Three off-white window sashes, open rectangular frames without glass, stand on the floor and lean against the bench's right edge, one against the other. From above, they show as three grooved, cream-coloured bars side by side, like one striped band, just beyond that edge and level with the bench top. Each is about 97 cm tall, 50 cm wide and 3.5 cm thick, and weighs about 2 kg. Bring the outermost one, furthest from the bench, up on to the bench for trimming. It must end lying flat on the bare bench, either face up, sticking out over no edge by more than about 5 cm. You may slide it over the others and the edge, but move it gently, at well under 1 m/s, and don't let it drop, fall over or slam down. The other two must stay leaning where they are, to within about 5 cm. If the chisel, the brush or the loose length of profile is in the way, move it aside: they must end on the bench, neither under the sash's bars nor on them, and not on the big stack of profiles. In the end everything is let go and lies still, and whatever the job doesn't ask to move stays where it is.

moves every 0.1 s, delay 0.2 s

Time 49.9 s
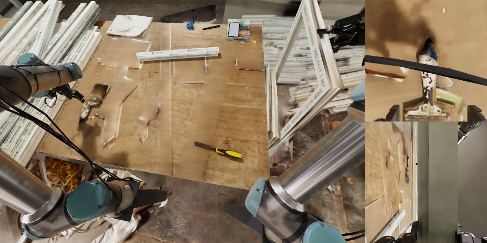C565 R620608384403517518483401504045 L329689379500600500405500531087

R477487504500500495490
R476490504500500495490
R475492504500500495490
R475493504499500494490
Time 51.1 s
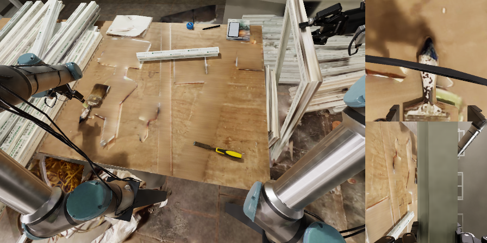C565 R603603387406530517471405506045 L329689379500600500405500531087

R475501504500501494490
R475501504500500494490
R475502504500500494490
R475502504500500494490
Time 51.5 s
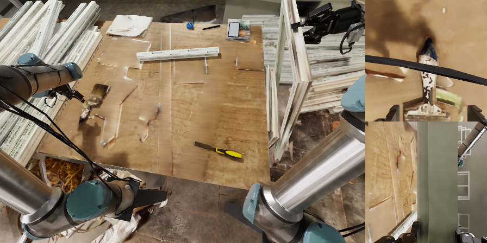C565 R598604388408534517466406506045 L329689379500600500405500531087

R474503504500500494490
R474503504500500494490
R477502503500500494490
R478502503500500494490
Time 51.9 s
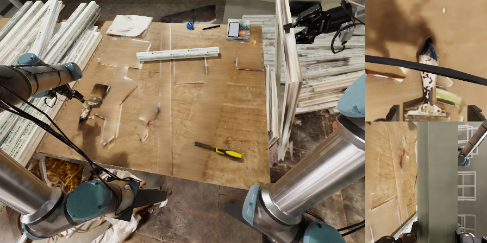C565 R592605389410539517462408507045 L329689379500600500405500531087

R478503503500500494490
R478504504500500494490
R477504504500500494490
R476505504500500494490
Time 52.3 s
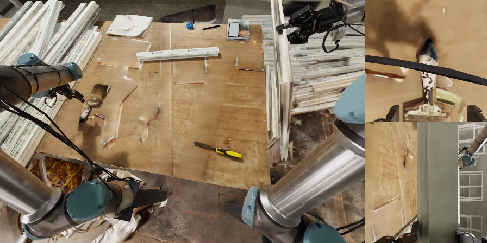C565 R587607389411543517457410508045 L329689379500600500405500531087

R476504504500500494490
R475505504500500494490
R475504504500500494490
R480503503500500496490
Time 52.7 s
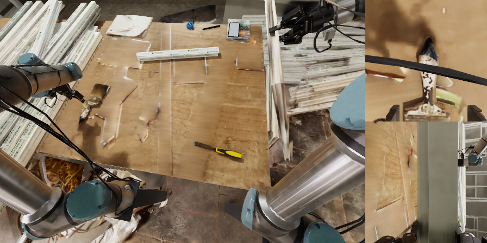C565 R581609390414548516453412508045 L329689379500600500405500531087

R480503503500500496490
R480504503500500496490
R479505504500500495490
R478506504500500495490
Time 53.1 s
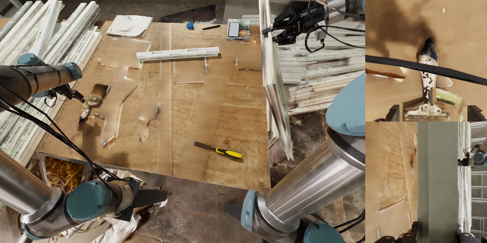C565 R576610391416551516449414509045 L329689379500600500405500531087

R477507504500500494490
R476507504500500494490
R476507504500500494490
R476507504500500494490
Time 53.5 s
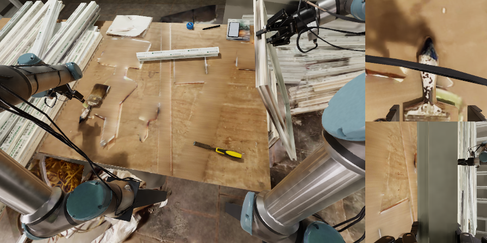C565 R571612392418555515446417510045 L329689379500600500405500531087

R481505503500500495490
R481505503500500496490
R481506503500500496490
R480507503500500495490
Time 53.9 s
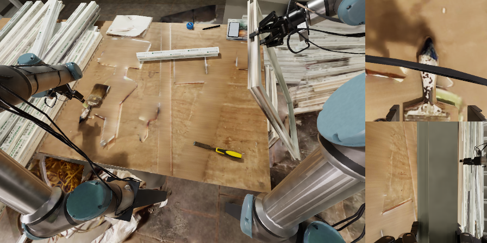C565 R566615393421559515442419510045 L329689379500600500405500531087

R478508503500500495490
R477508504500500495490
R477509504500500495490
R477509504500500494490
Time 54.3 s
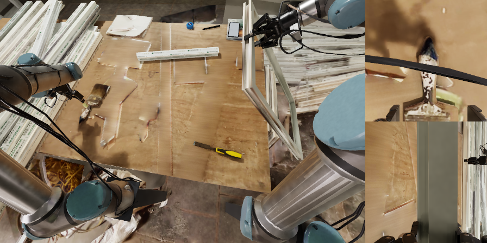C565 R562617393423562514439422511045 L329689379500600500405500531087

R477509504500500494490
R481507503500500495490
R482508503500500496490
R482509503500500496490
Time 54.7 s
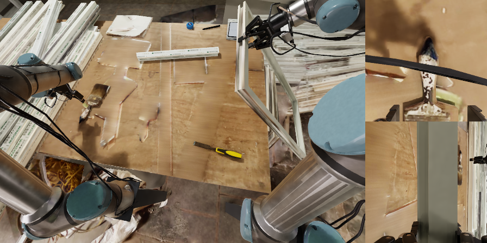C565 R557620394426566514435425511045 L329689379500600500405500531087

R481511503500499496490
R479512504500499495490
R478513504500499495490
R478513504500500495490
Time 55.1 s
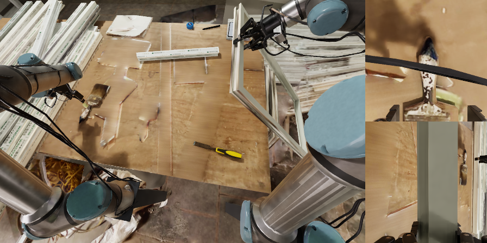C565 R553622394429569514432427512045 L329689379500600500405500531087

R478513504500500495490
R478513504500500495490
R482510503500500496490
R482511503500500496490
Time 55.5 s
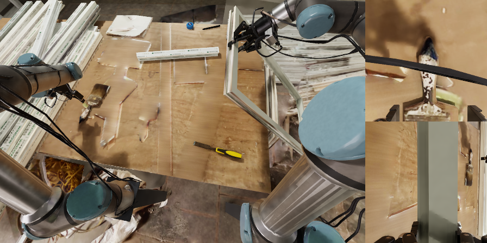C565 R548625395432572513429430512045 L329689379500600500405500531087

R482512503500500496490
R481513503500500495490
R480514503499500495490
R479515503499499495490
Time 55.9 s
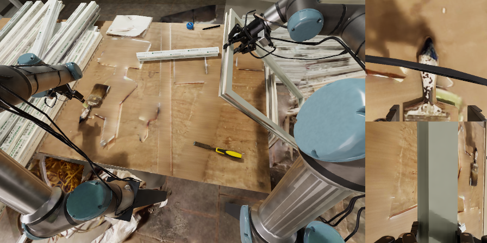C565 R544628396434574513427433512045 L329689379500600500405500531087

R479515503499499495490
R479515504500499495490
R479514504500500495490
R483511504500500496490
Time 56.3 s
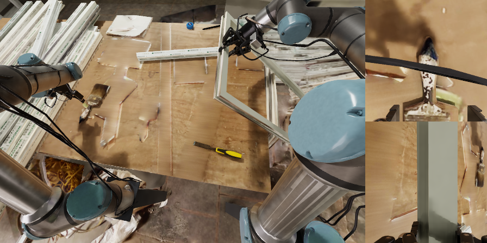C565 R540632396438578511424437513045 L329689379500600500405500531087

R483511504500500496490
R483512503500500496490
R482513503500500496490
R481514503500500495490
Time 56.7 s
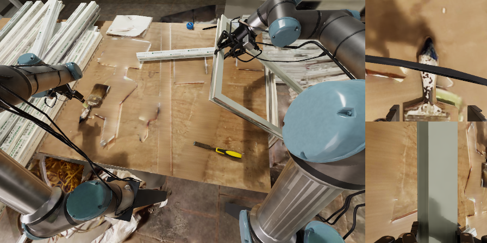C565 R536635397441580511421440513045 L329689379500600500405500531087

R481515503500499495490
R480515504500499495490
R480516504500499495490
R480515504500500495490
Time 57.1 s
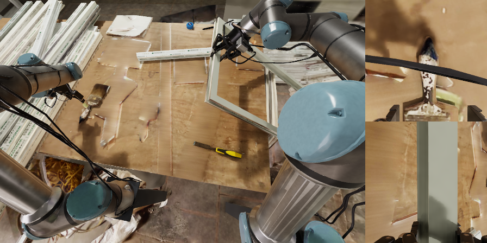C565 R532639397444582510419443514045 L329689379500600500405500531087

R484512503500500496490
R484512503500500496490
R484513503500500496490
R483514503500500496490
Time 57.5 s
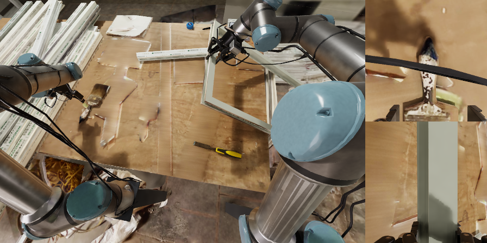C565 R528643398448585510416447514045 L329689379500600500405500531087

R482516503500500496490
R482516503500499495490
R481517503500499495490
R481517503500499495490
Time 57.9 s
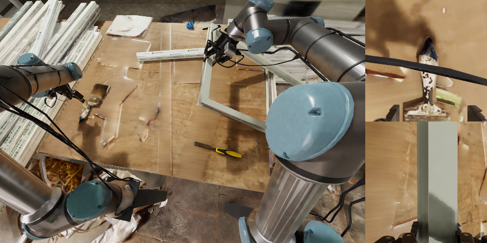C565 R524646398451587509415450514045 L329689379500600500405500531087

R481517504500499495490
R484513504500500496490
R484513503500500497490
R484513503500500497490
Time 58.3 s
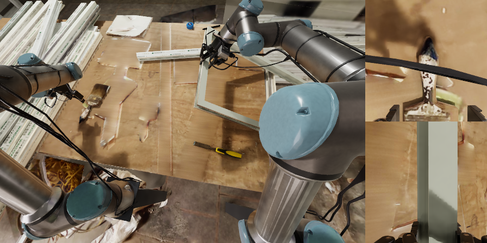C565 R520651398455589508412454514045 L329689379500600500405500531087

R483515503500500496490
R482516503500500496490
R482517503500499496490
R482517503500499495490
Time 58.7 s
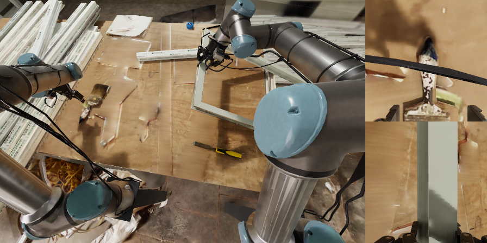C565 R517654399458590508411457514045 L329689379500600500405500531087

R482517503500499495490
R481517503500499495490
R485514503500500496490
R485514503500500497490
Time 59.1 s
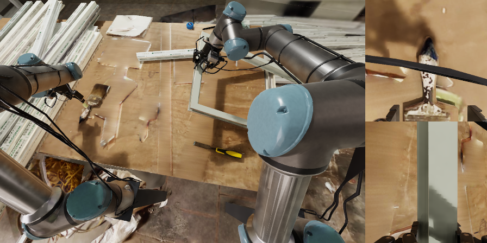C565 R513658399461592507409461514045 L329689379500600500405500531087

R485514502500500497490
R484516502500500496490
R482517502500500496490
R482518502500500496490
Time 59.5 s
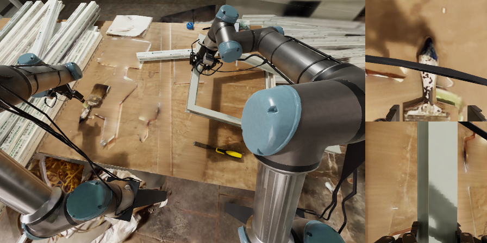C565 R510662400464593506408464514045 L329689379500600500405500531087

R482518503500500496490
R482518503500499496490
R482518503500499496490
R485514502500499497490
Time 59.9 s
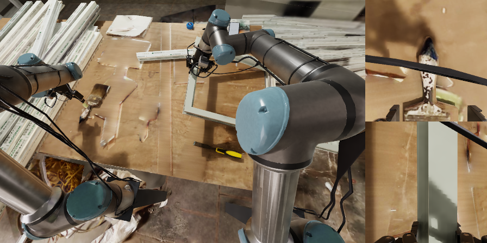C565 R506666400468595506407467514045 L329689379500600500405500531087

R485514502500499497490
R485515502500500496490
R484517502500500496490
R483518502500500496490
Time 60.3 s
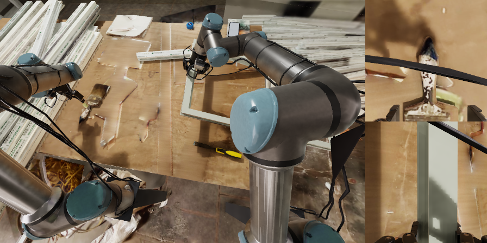C565 R503670400471596505406470514045 L329689379500600500405500531087

R483519502500500496490
R483519502500500496490
R483519502500499496490
R482519502500499496490
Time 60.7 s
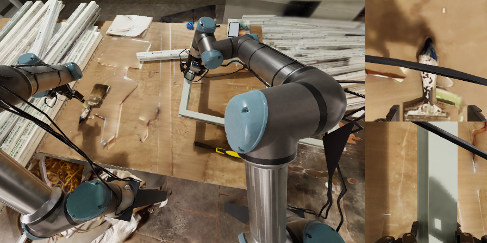C565 R499675400474597504404474514045 L329689379500600500405500531087

R486515502500499497490
R486515502500500497490
R486516502500500497490
R485517502500500496490
